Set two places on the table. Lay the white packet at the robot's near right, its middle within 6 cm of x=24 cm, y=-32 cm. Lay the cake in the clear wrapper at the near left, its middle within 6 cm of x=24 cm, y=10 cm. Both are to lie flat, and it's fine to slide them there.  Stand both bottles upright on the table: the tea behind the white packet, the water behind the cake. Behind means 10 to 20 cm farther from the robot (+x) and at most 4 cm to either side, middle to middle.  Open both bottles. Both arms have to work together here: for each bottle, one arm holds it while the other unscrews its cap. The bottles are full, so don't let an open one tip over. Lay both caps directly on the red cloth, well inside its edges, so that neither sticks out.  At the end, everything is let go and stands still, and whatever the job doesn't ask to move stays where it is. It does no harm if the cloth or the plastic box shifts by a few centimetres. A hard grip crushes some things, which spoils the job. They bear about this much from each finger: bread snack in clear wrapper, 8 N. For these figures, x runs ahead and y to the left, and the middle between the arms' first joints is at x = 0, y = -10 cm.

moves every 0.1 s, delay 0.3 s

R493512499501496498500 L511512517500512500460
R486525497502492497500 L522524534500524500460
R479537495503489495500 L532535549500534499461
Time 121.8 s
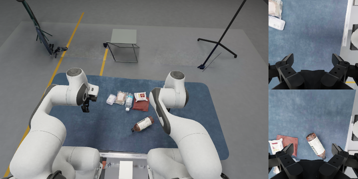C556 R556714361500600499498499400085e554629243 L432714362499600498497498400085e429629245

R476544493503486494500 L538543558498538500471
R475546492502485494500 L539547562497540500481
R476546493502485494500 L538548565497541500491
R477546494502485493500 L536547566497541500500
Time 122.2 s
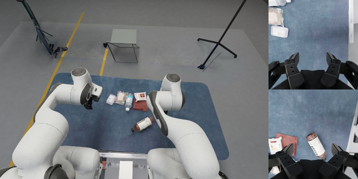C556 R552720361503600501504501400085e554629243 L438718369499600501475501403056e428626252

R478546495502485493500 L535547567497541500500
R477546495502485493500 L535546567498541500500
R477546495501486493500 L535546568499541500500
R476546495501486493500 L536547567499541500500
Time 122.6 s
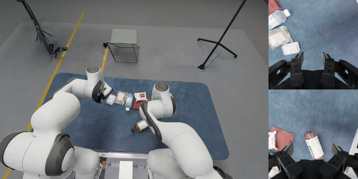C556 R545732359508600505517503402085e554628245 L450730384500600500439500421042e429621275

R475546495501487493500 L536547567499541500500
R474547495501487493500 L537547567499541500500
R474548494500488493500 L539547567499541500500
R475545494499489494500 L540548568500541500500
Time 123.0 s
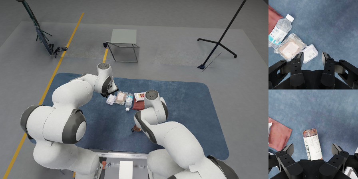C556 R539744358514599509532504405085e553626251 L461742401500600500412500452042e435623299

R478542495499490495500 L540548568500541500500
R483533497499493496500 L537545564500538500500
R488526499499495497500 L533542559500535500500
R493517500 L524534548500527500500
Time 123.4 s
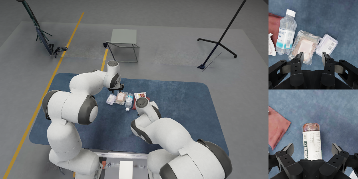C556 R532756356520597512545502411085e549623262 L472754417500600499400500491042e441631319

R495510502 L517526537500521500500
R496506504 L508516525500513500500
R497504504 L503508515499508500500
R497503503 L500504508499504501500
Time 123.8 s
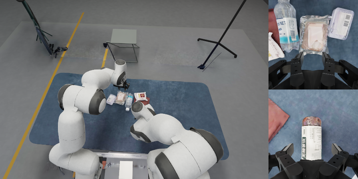C556 R529762355523597513550500413085e546621270 L483764430500600500403500523042e446642333

R497503503 L499502504499503501500
R497504502 L499502502
R497504502 L499503501
R498504502 L498503501
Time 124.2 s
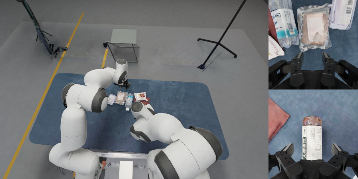C556 R528763355523597513550500414085e546621271 L484767435500600501405500530042e447646337

R498504502 L498503501
R498504502 L499503501
R498504502 L499503501
R498504502 L499503501
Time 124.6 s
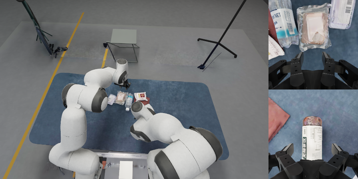C556 R528763355523597513550500414085e546621271 L484766435500600501405500531042e447646337

R498503502 L499503501
R498503501 L499503501
R498502501 L500503501
L500502501
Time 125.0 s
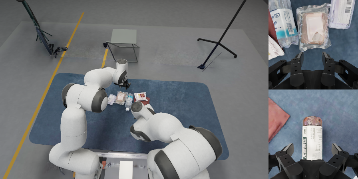C556 R528763356523596513550500414085e546621271 L484767435500600500405500531042e447646338

hold
hold
hold
hold
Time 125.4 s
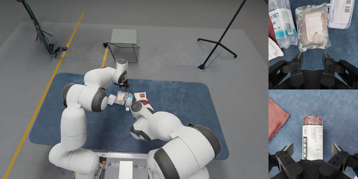C556 R528764356523597513550500413085e546621273 L484767435500600500405500532042e446647338

R500518500 L503517510500498500500
R499536499 L507534520500496500500
R499549497 L507543519500496500500
R497556495497501502500 L506548516500496500500
R495549496496502504500 L504540512501497500500
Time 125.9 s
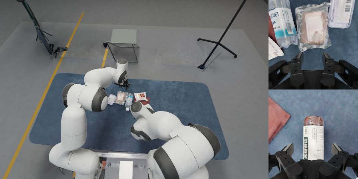C556 R528765357524596515551501414085e546621276 L484768436500600499405500532042e447648339

R492540500496503504500 L504530510502498500500
R492528502496502503500 L500516500503498500500
R494519503498502502500 L497505489504498500500
R499510503 L495500479504497500500
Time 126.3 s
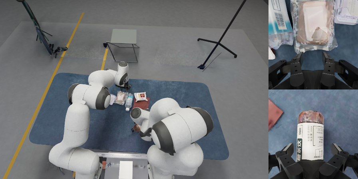C556 R529778355524596516551501414085e547623295 L485781438499600496405501531042e448656345

R503505503 L492497470503497500500
R505502503 L489494458503499500500
R506501503500500497500 L486492449503501500500
R507500502500500497460 L486491440503507500500
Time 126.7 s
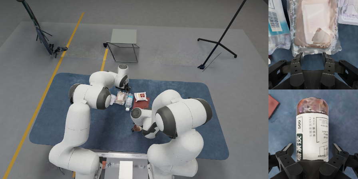C556 R526784355520597513550501413085e551626307 L485786437500600497405501531042e448657346

R507500502500500497460 L487491433502513500500
R508500501500500497460 L483492431502513500500
R508500501500500497460 L479492432502510500500
R508500501500500497466 L475492434502506499500
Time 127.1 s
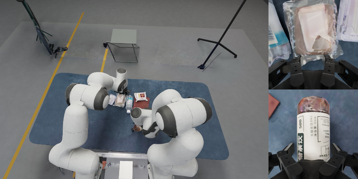C556 R526784355520597513549502413082e552626308 L483786428499600498406500533042e447652343

R508500501500500497467 L473492436502503499500
R508500501500500497467 L472491438
R508500501500500497490 L471491440
R507500501500500497490 L472491441503500499500
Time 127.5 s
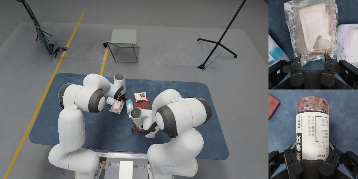C556 R526784355520597513549502413063e552626308 L479786412499600498410500543042e444644336

R507500501500500497490 L472491441503500499500
R507500501500499497490 L472491441503499499500
R507500501500499497490 L472491442503499499500
R506500500500499497490 L472491442504499499500
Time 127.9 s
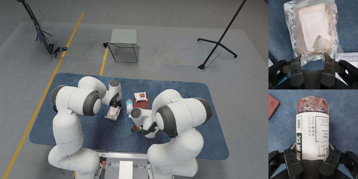C556 R526784355520597513549501413063e552626308 L471786395499600497411501545042e441637328

R506500500500499497490 L473491442504499499500
R506500500500499497490 L473491442504499499500
R506500500500499497490 L473491443503499499500
R506500500500499497490 L473492444503498499500
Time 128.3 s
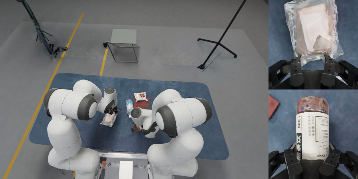C556 R526784355520597513549501413063e552626308 L464786383499600497411501545042e438632321

R506500500 L473492445503498499500
R506500500 L477492455502498500500
R506500500 L481492464500498500500
R506500500 L485492472500498500500
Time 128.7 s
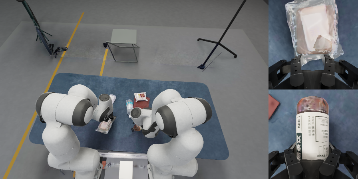C556 R526784356520597513549501413063e551626308 L456785366499600496411501546042e436627313

R505500500 L487493476499498500500
R505500500 L491491485
R505500500 L495490493
R505500500 L499470501
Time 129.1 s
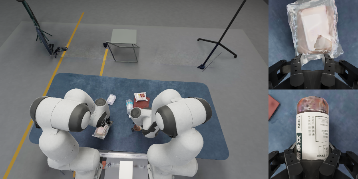C556 R526784356521597513550501413063e551626308 L452785357499600495411501547042e435625307

R505500500 L501452506501497500500
R504500500 L501456506502497500500
R504500499 L499466503503498500500
R504500499 L499481496
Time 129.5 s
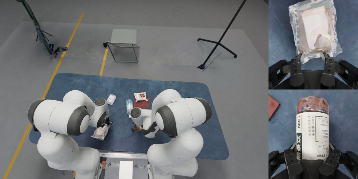C556 R526784356521597513550501413063e551626308 L451782356498600493411502546042e435624302

R504500499 L499493491
R504500499 L499499489
R504500499 L499501489
R504500499 L499500490
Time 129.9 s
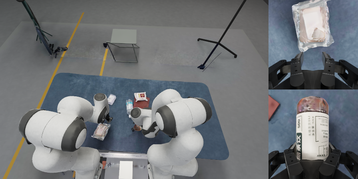C556 R527784356521597513549501413063e551626308 L452772360497600495411500546042e435621291

R504500499 L500499492
R504500499 L500498495
R504500499 L501498496
R504500499 L501498496
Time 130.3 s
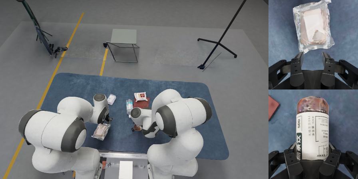C556 R527784356521597513549501413063e551626308 L451772358498600494411501546042e435621290

R504500499 L501498496
R504500499 L501498496
R504500499 L501498496
R504500499 L500498496
R503500499 L499499497
R503500499 L498499499
R503500499
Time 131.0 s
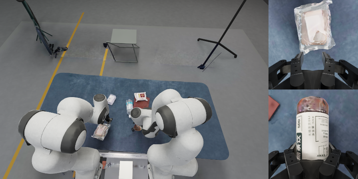C556 R527784356521597513549501413063e551626308 L452772358498600494411501545042e435621290

R503500499
R503500499
R503500499
R503500499
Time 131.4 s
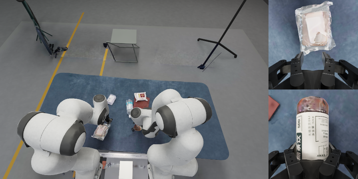C556 R527784356522597513550501413063e551626308 L452772357498600494411501545042e435621288

R503500499
R503500499
R503500499
R503500499
R503500499
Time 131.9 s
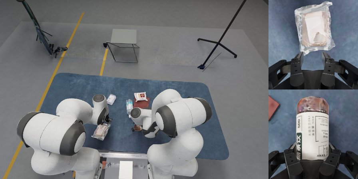C556 R527784356522597513550501413063e551626308 L451772357498600494411501545042e435621288

R503486500499500500490
R503471502499500502490
R504456508500502509490 L511497514500497500500
R504442517503503516490 L522494527500494500500
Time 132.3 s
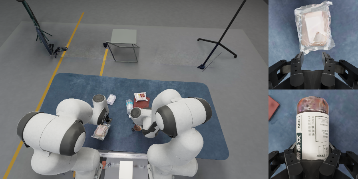C556 R527784356522597513549500413063e551626307 L451772357498600495411501545042e435621288

R504439527506504522490e498485411 L532491540500492500500
R506438535508505527490e512488424 L540491547499491501500
R506444543508506531490e523492447 L542494548498490501500
R506451548507507533490e529495469 L542496549497490502500
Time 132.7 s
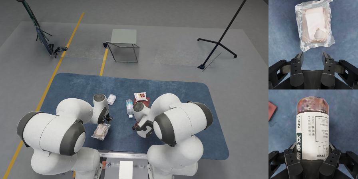C556 R528779356517598504545495411063e549623298 L453770360499600497410500543042e435621289

R506458550505507534490e528498487 L540499549496490502500
R506465550503507532490 L539500549496490502500
R504469551502506530490 L539502550496490502500
R502471552501506527490 L539503550497489502500
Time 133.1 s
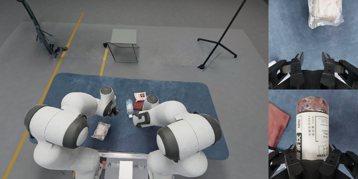C556 R531768364493600505538507408063e551621287 L465766373500600500406500535042e437622296

R501474553500506526490 L539504551497489502500
R502476554499507525490 L539504551497489502500
R504478555499507525490 L538504552497490502500
R507479555498507525490 L537503553497490503500
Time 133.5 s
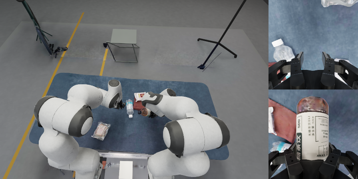C556 R535760374464593504527515405063e556621289 L477765386501600500403501526042e439625307

R509481555497507525490 L536503554498489503500
R510483556497507525490 L535503555498489503500
R510486556497506525490 L534504556498489503500
R509489556496506525490 L533505556498489503500
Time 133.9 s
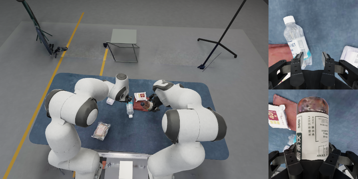C556 R536755385441581503516515402063e557623298 L489764399502600499402502517042e442630317

R509493555495505525490 L533506557499489504500
R509496555495505525490 L533507557499489504500
R509499555495505525490 L533509557499488504500
R510500555495504526490 L533510557499488504500
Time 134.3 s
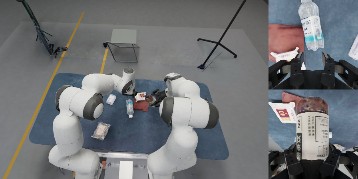C556 R539752394425566502508512401063e557627311 L499763410503600499400503509042e445636326

R509502553495504525490 L529511554499489504500
R508503552495503524490 L526511551499490504500
R505510543496503518490 L518510542499491504500
R502515535498502513490 L512508535499493504500
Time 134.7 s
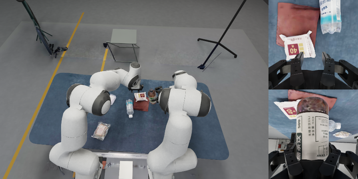C556 R542752406410544501501503400063e560639330 L512764425503600500400503499042e452647336

R500509527500502508490 L504506525500494504500
R498499522501502506490 L498503518500495504500
R498489520502503505490 L494501513500496504500
R499483519503503504490 L492499510499497504500
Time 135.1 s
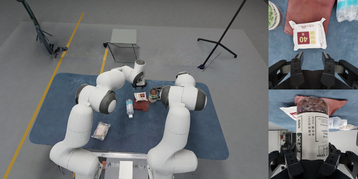C556 R545759412405530500500498400063e565652342 L520766434503600500400503494042e457656342

R499482518503503504490 L491499508499497504500
R500482517503504504490 L491499507499497504500
R500483516503504504490 L491500507499497504500
R500484516502504504490 L491500507499497504500
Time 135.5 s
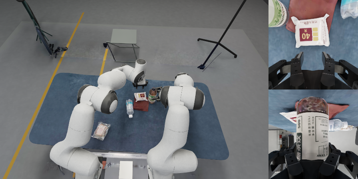C556 R544762414404528498501497400063e565655345 L521767436503600500400503493042e458659344

R500484516502504504490 L491500507500497504500
R499484516502504504490 L491500506500497504500
R499484516502504504490 L491500506500497504500
R499484516502504504490 L491500506500497504500
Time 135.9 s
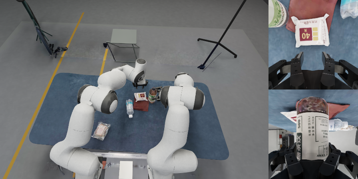C556 R545761414404528498501497400063e565655345 L521767436503600500400503492042e458659344

R499484516502504504490 L491500506500497504500
R499484516502504504490 L491500506500497504500
R500485513502503503490 L493500506499497503500
R500489509502502502490 L496501505
R500493504 L498501503
R499495501 L499501502
R499496500
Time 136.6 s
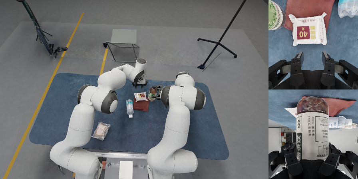C556 R545759417403526501499499400063e566655345 L520767437500600500400500490042e458659344

R499496500
R499496500
R499503503 L503514505
R499510506 L507527509500498500500
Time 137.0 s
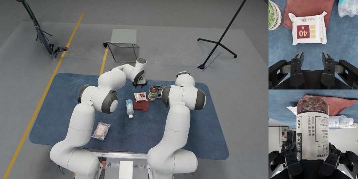C556 R545758418403526502498500400063e567656345 L519767438500600500401500490042e458660345

R499517506 L508536510
R499523506 L509540510
R500527505 L509536509
R500528504 L508530509
R501524504 L507522509
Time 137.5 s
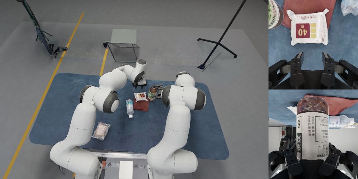C556 R544759418403525502498499400063e567657346 L520773439499600498401499488042e459664347

R501519504 L505516508503499499500
R501514504 L505509501503499499500
R501512504503500498490 L505504495503499499500
R501512503502500498490 L504501488
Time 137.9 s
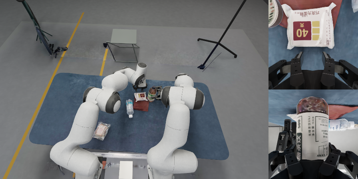C556 R544764418403524502498497400063e568660348 L521782439499600497401498488042e461671349

R501512503 L503500483
R501512502 L501498478
R501512502 L499495476
R501512502 L497493474
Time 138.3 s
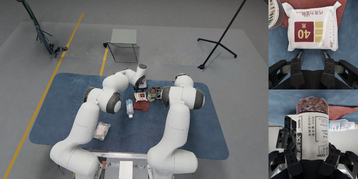C556 R544764419403524502498498400063e568661348 L522785438499600498401499487042e462672349

R501512502 L497492473
R501512502 L495493472502498499500
R501512502 L494493470502496499500
R501512502 L493495462501489499500
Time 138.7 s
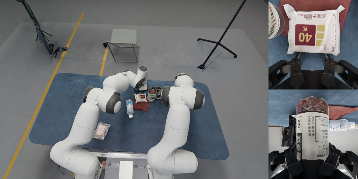C556 R544764419403524502498498400063e568661348 L523786434499600498401499487042e462669348

R501511502 L491496455500484500500
R501511501 L492496447499480500500
R501511501 L494496443499478500500
R501511501 L497495440499478499500
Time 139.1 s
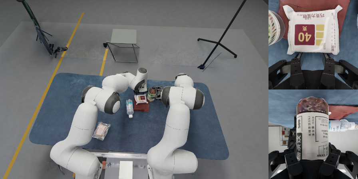C556 R544765419403523502498499400063e568661348 L522785430500600500402500481042e461664346

R502511501 L499494438499478499500
R502511500 L503493439498484498500
R501511500 L507492441498490498500
R501511500 L510492443498494498500
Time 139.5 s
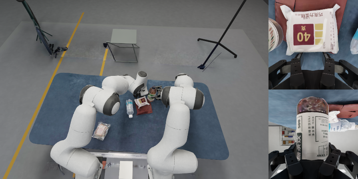C556 R544765419403523502498499400063e568661348 L521785422498600501407499464042e461658342

R501511500 L512494445499496498500
R501512499 L513496447499498498500
R500510498 L513497450500499497500
R500510498 L511496455500499497500
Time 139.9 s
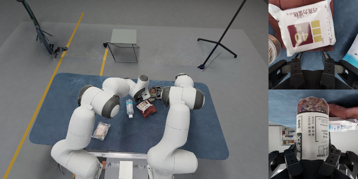C556 R544765420403524502498499400063e568661348 L522783410498600500412498453042e462652336

R500510498 L509497458500498497500
R500510498 L508499460500498497500
R500510498 L509500460500498497500
R500510498 L509499460500499497500
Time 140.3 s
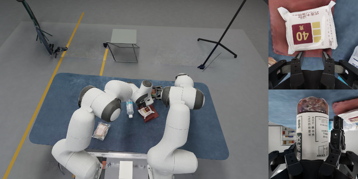C556 R545765420403524502497500400063e568661348 L527784398497600499412497453042e464649331

R500510498 L510497460501499497500
R500510498 L510497461501499497500
R500510498 L509497461501499497500
R500510498 L511498457501499497500
